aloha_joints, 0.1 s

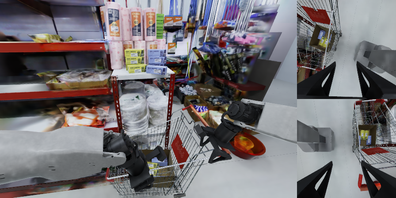R joints -91 -67 93 117 -33 -44 64, 487 -180 -196, 0 38 -93, 100 0 0, 77. L joints 102 57 -111 -131 90 54 -3, 412 66 -241, 13 -37 -92, -95 -32 0, 58. Torso joints -363. Base. Camera 148 61 223, 89 0 -45, -1 -100 0
[1.780, 0.994, -1.944, -2.292, 1.569, 0.946, -0.059, 0.64, -1.595, -1.173, 1.623, 2.039, -0.569, -0.765, 1.119, 0.86, -0.363, 0.000, 0.000, 0.000]

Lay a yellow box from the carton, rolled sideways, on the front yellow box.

[1.780, 0.994, -1.944, -2.292, 1.570, 0.946, -0.059, 0.66, -1.595, -1.173, 1.624, 2.039, -0.569, -0.765, 1.119, 0.87, -0.363, 0.009, 0.005, -0.008]
